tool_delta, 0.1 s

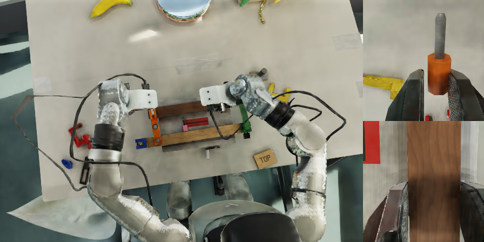R 99 751 173, -42 91 -6, -15 -1 99, 30. L -149 694 142, -2 100 -1, 13 -1 -99, 13. Camera 833, 0 99 16, 100 0 0

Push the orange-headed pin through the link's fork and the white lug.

R500500500500500500470 L512504492501502497487
